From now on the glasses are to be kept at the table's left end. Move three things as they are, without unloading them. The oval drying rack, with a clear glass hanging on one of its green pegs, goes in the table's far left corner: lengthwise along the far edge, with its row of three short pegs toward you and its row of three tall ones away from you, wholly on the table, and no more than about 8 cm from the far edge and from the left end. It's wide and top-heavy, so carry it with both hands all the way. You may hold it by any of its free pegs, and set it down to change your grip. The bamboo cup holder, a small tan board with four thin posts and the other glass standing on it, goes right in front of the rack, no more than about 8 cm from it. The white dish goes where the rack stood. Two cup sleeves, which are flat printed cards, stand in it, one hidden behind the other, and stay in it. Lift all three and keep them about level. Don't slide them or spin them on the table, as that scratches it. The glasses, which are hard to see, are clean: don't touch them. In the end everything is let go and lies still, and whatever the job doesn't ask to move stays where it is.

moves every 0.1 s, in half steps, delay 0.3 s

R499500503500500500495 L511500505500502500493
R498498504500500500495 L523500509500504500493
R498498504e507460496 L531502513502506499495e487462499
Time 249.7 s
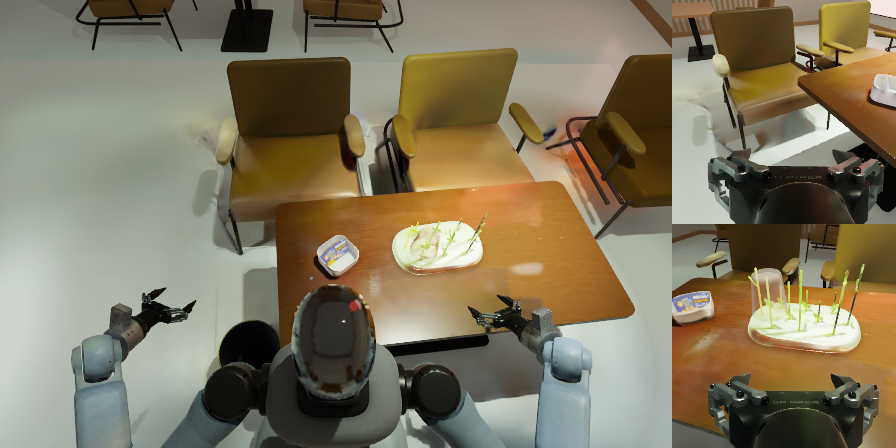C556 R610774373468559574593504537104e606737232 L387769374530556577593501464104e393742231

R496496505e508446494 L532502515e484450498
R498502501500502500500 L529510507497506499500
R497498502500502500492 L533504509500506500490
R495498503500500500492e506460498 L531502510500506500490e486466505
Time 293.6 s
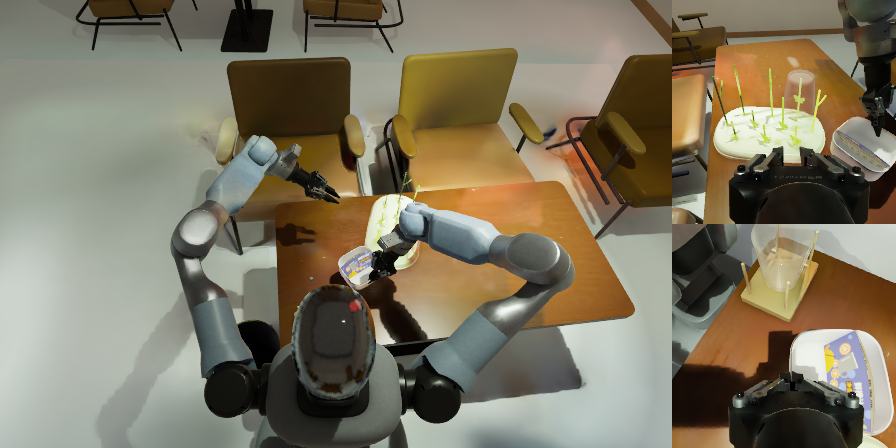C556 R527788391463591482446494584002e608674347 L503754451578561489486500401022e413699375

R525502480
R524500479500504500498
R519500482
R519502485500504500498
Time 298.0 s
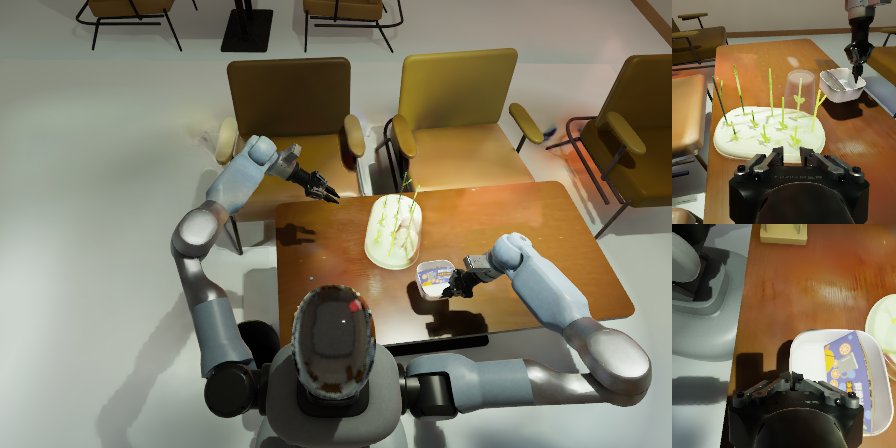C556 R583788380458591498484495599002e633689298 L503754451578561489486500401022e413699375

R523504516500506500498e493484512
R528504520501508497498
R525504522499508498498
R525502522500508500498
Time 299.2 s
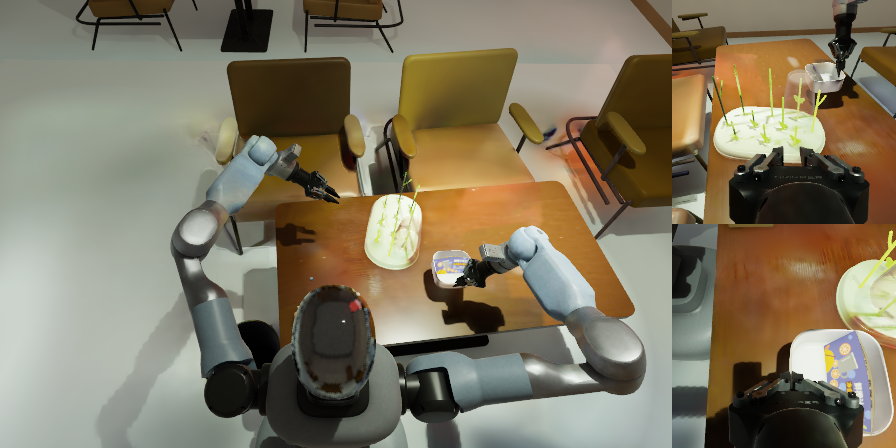C556 R595788391458591504497494600002e632687304 L503754451578561489486500401022e413699375

R516504528500508500498
R516504528501508497498
R513504523
R506504523500504500498
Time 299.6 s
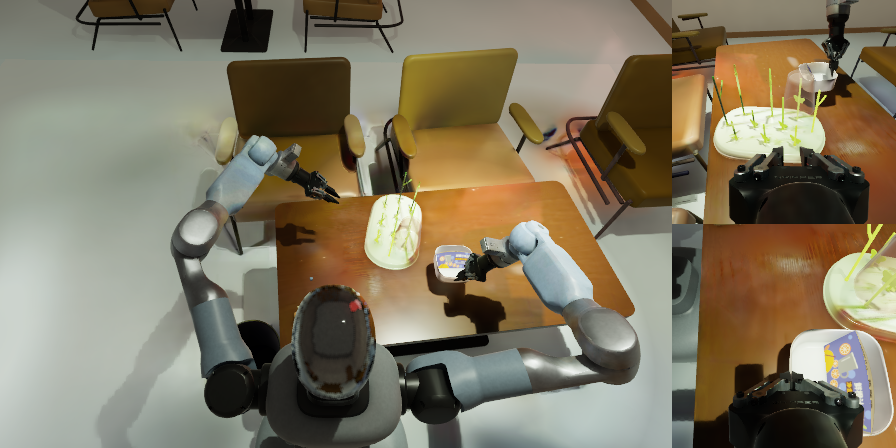C556 R597789395458591505500494600002e632688308 L503754451578561489486500401022e413699375

R505504528
R507504532499504498498
R507504532
R506504530500504500498
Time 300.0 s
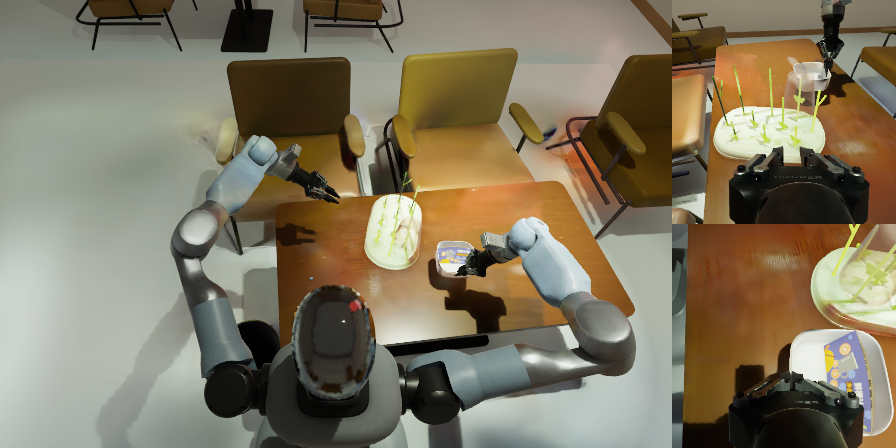C556 R599789401459591507504494600002e631687312 L503754451578561489486500401022e413699375

R504504531500506500498
R504504531
R504504524501504497498
R504508524
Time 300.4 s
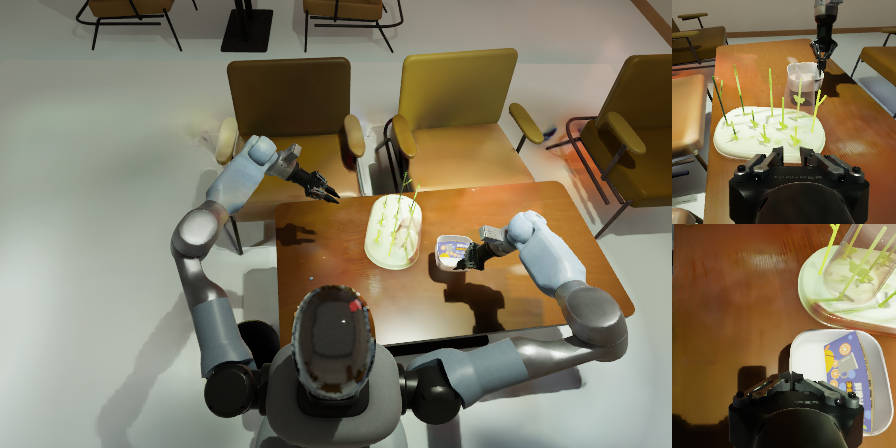C556 R599790407459591508507495600002e629685319 L503754451578561489486500401022e413699375

R501510526500504500498
R499510530
R500510529499504498498
R500508529
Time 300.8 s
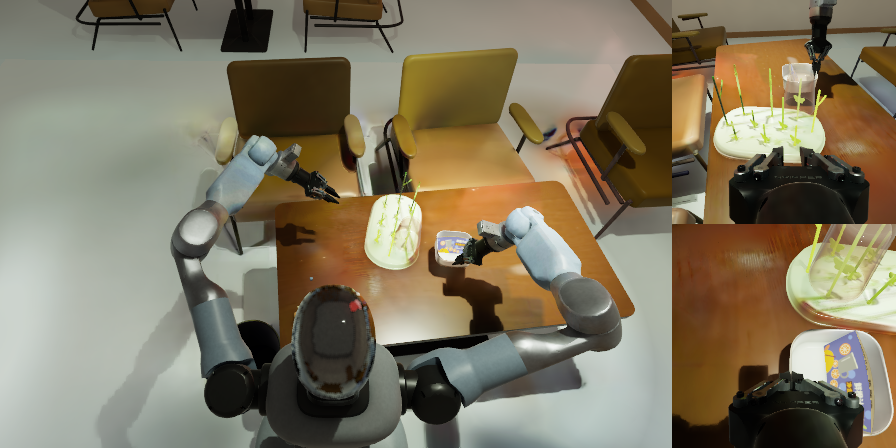C556 R599790412459591509509494599002e627684323 L503754451578561489486500401022e413699375

R501508530502504499498
R502510528
R502508521500504500498
R498512516
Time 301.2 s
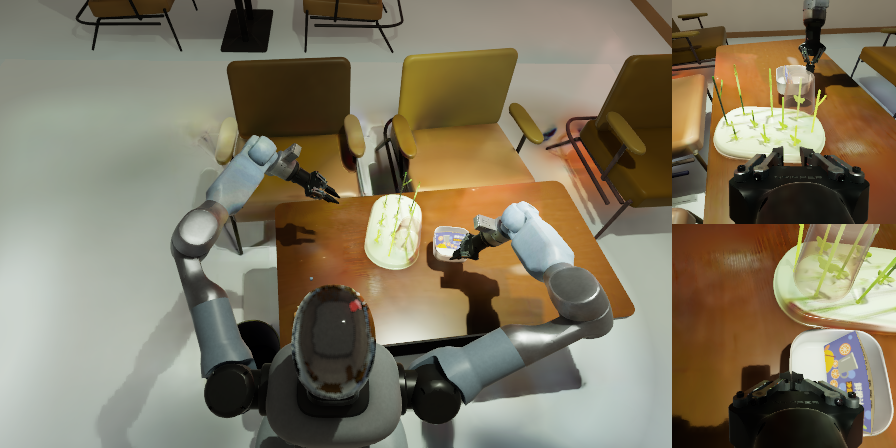C556 R598792417460591509511495599002e625684329 L503754451578561489486500401022e413699375

R499516513
R497518509
R497514509
R498512508
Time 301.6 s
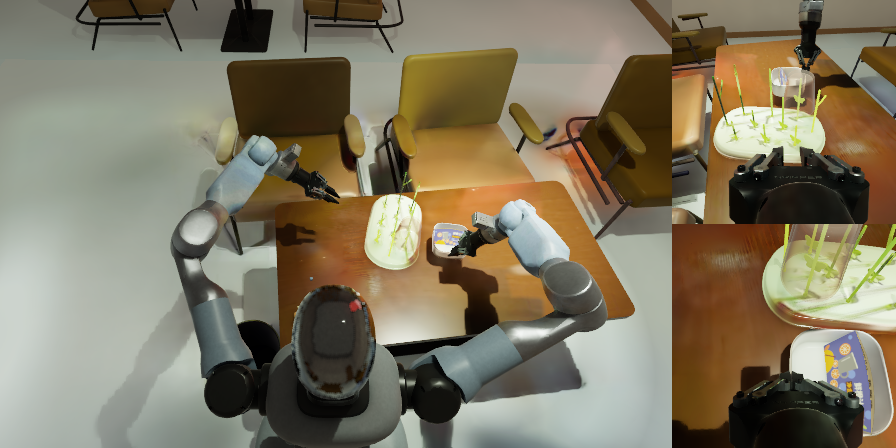C556 R597794422459591511514494599002e623685333 L503754451578561489486500401022e413699375

R498512508
R498512508499502498498
R497510507
R499508506e502508503
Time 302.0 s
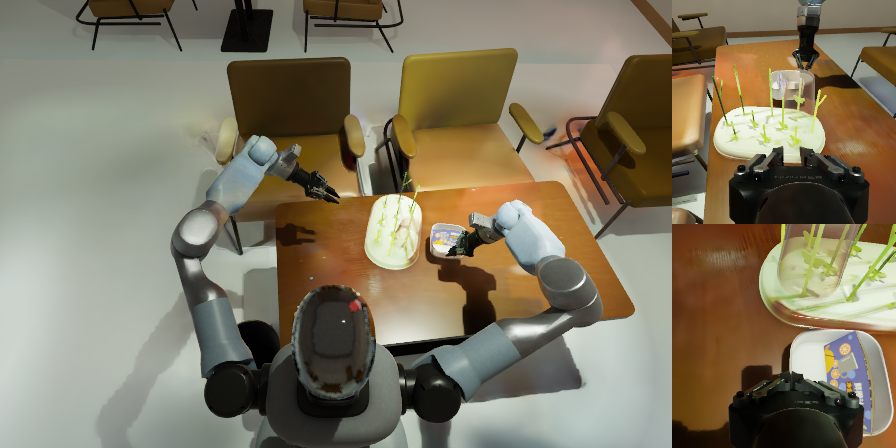C556 R596796423459591511514494599002e623686335 L503754451578561489486500401022e413699375

R499510506e504510502
R502510503
R504512502
R504512502
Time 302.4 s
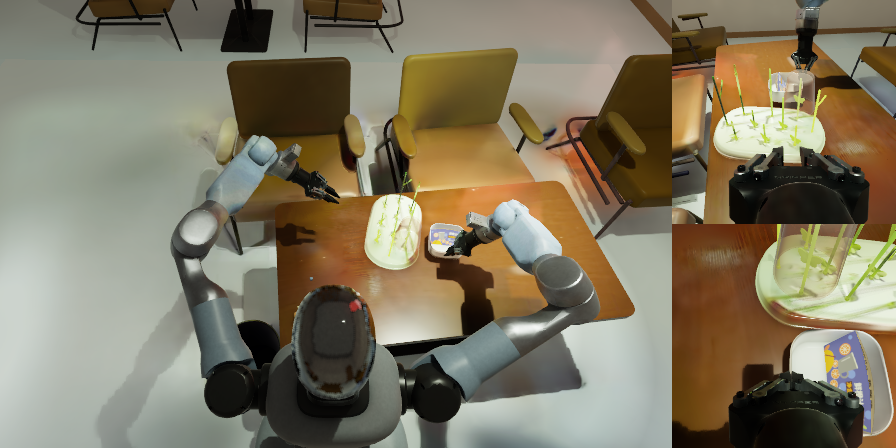C556 R595798424460591511514494599002e622687337 L503754451578561489486500401022e413699375

R503512501
R503512501
R503512501
R503512501
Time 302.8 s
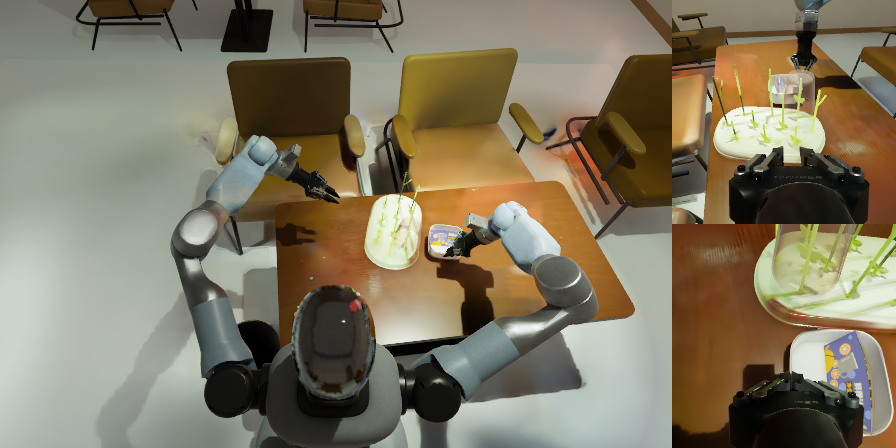C556 R595800425460591511515495599002e622688338 L503754451578561489486500401022e413699375

R503508501
R503504501
R503504501
R503504501
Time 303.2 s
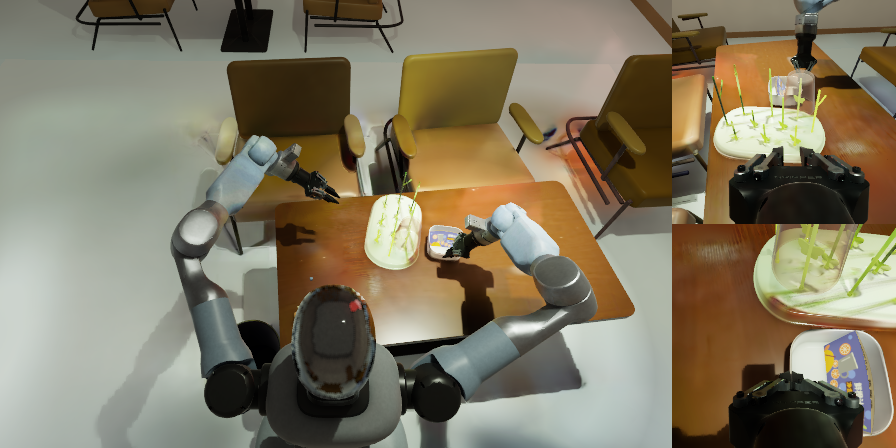C556 R595802425460591511515494599002e622688338 L503754451578561489486500401022e413699375

R503504498
R503504498
R502504499
R502504499
hold
R501502497500500500520
R501502497500500500520
R499500498500500500517
R498498501500500500506
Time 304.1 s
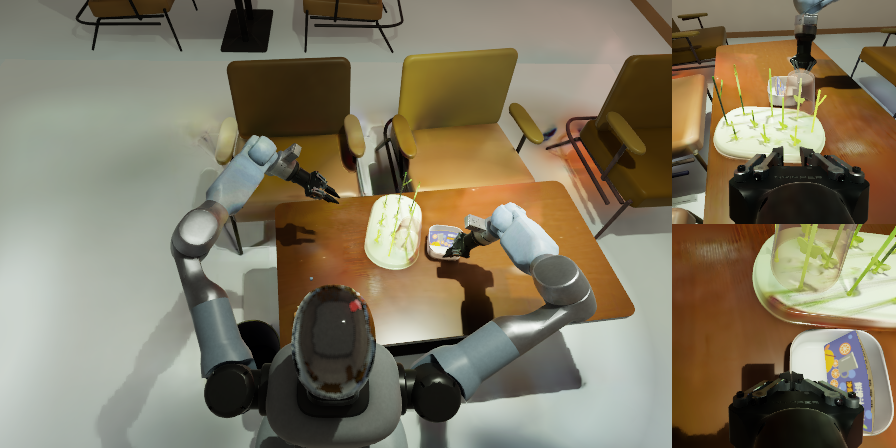C556 R596802425460591511514494599002e622688338 L503754451578561489486500401022e413699375

hold
hold
hold
hold
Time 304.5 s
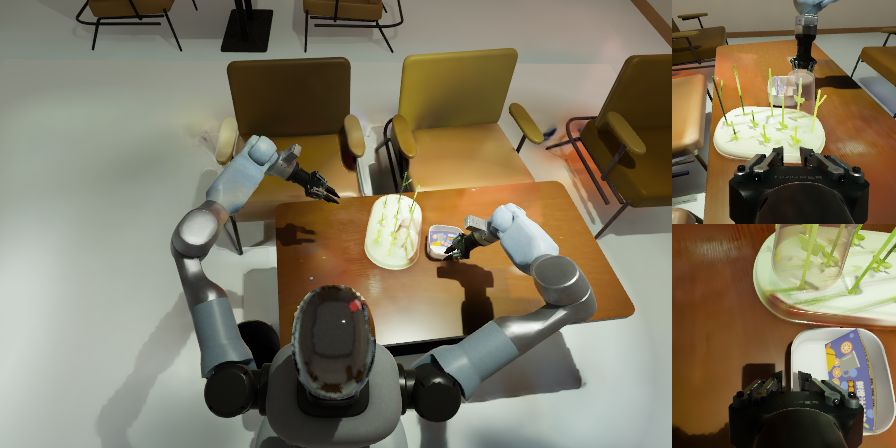C556 R596802425460591511514494599021e622688338 L503754451578561489486500401022e413699375

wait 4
R504488499 L502502499
R511478498
R515474497 L503502501
R517474496 L503502501
R515474497 L503504501
R516474499 L502504499
R515480497 L502504499
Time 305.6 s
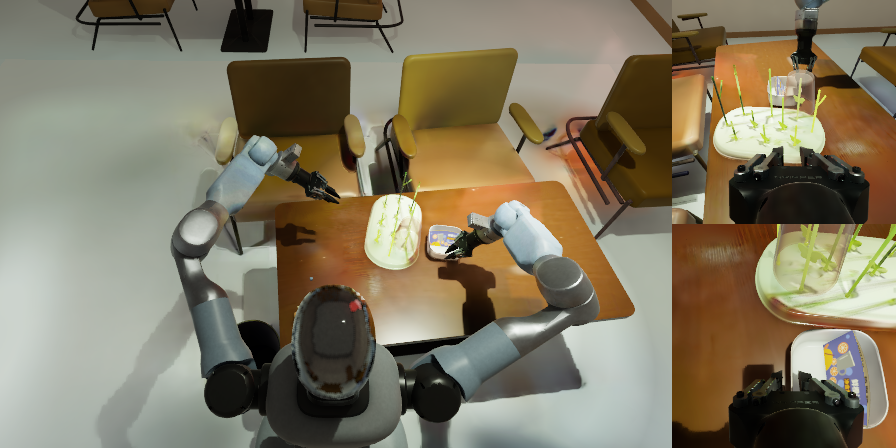C556 R597798424460591511514495599021e623687337 L503755451578561489486500401022e413699375

R510478500501508502500 L503506498
R505474504501514504500 L503508498
R499470503502516506500 L505508497500502500500
R498474501502516506500e516506467 L505508497e509496503
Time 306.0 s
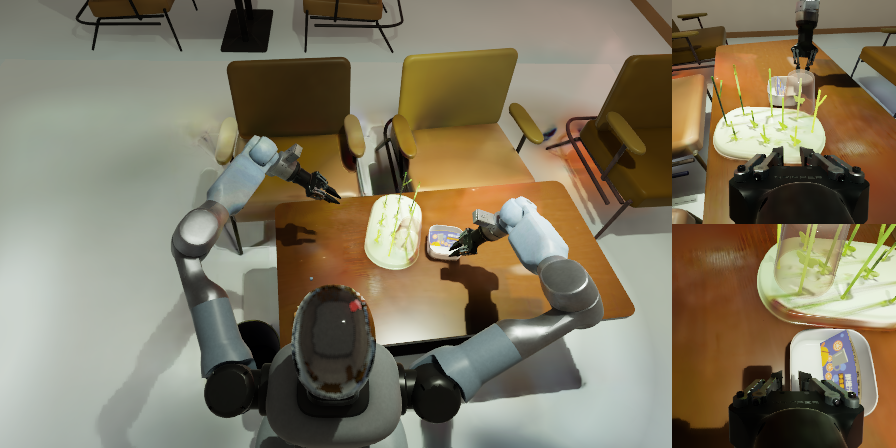C556 R599793424460591511515494599021e623686334 L504755451578561489486500401022e413699375

R496476505503516508500 L506508498
R490476510503518508500 L504508499
R487474513504520507500 L506506498500502500500
R490478510503516505500 L506506498
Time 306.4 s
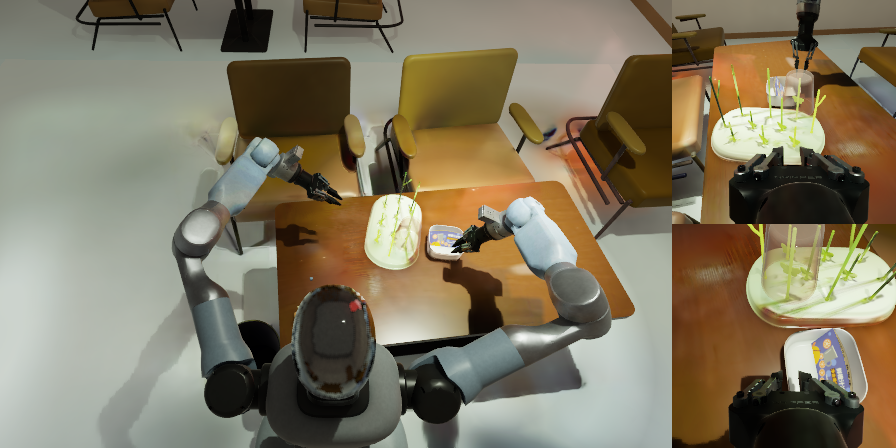C556 R600787425458589517527495596021e626686329 L505756450578561488485500401022e414699375

R488482508502514506500 L506508498
R489480512502516506500 L506508498
R487478513504518507500 L507510496500502500500
R486480512504516507500 L507510496
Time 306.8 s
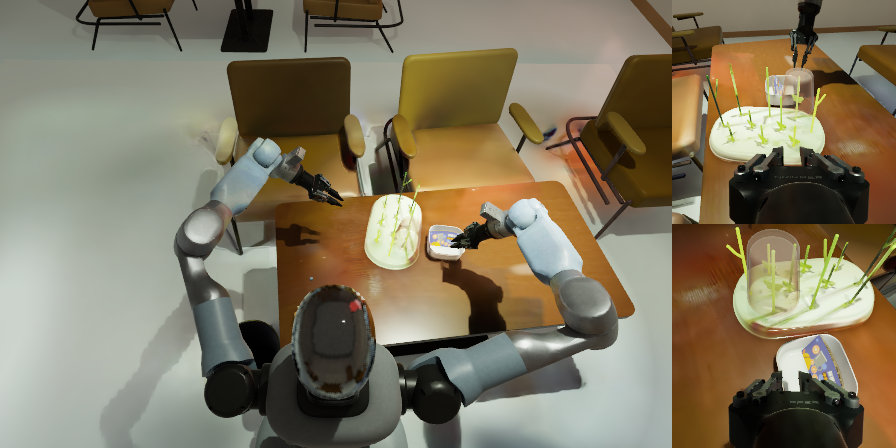C556 R598782427457587524540494592021e628687324 L506757450578562488484500401022e415699376

R485482510503516505500 L508512497
R487482513503518505500 L508512497
R483480514504518507500 L509512496500502500500
R485482513503516505500 L508512494
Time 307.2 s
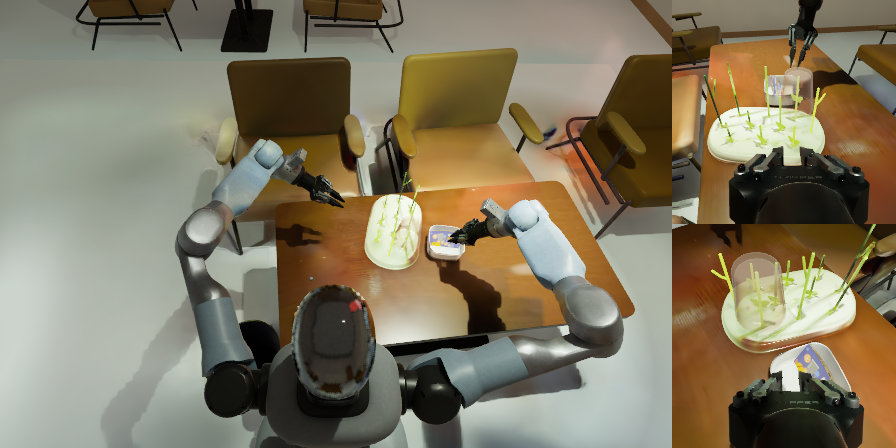C556 R596779430457585531550494587021e629688320 L507758450578561487484501401022e416699376

R483480514503514505500 L508512494
R484480516504516507500 L508512497500502500500
R484480516504518507500 L508512497
R485482513503516505500 L508512497
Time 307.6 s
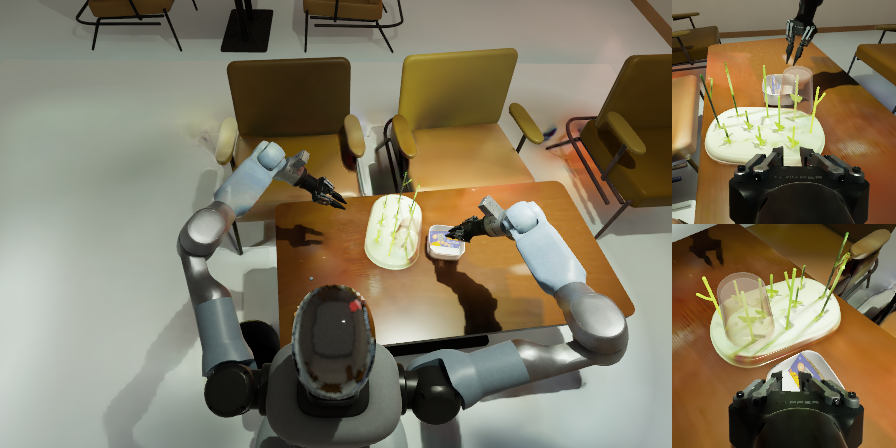C556 R593774433459582539562494578021e631689316 L509760449578561487483501402022e416700376

R483480514505514504500 L508510497500502500500
R483480514505516504500 L509512496
R480480513506518506500e496482491 L509512496
R482482512505516504500e491470494 L506512498
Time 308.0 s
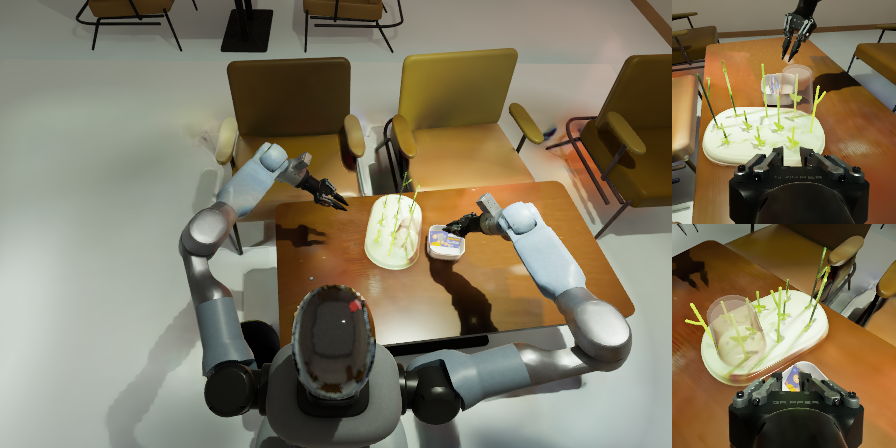C556 R591770437461579547572494570021e632691314 L510762449578561486482501402022e417701377

R485486510504516502500 L508512497498502501500
R483484511504518502500 L509512496
R478484510505518504500e491476497 L509512496500502500500
R480484509504514502500e484462501 L506510498
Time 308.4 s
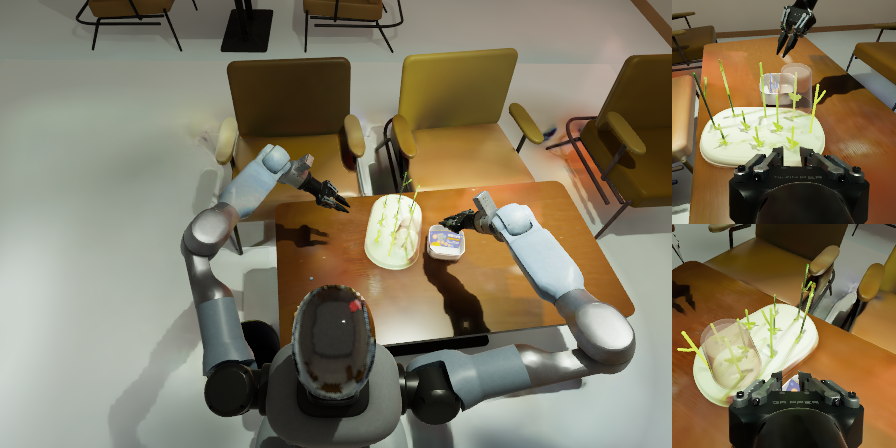C556 R588766440465576555580494559021e632688312 L512764448578561485481501402022e418702377

R485488506503516501500 L509512496
R482486510504520502500 L511512495500502500500
R475484510502518503500e481462508 L511514495
R480488506501512502500e473448511 L508512497
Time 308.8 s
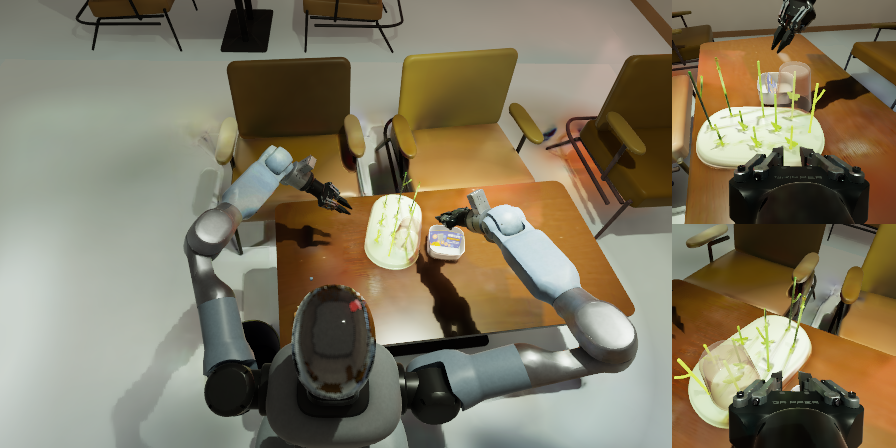C556 R585762443471574561588494548021e630684312 L513765448577561484480500402022e420703378

R486490505502516499500 L508510497500502500500
R483492504503522501500 L511512498
R472486505504520502500e473460514 L512514497500504500500
R479494502503512501500e472458512 L506510498
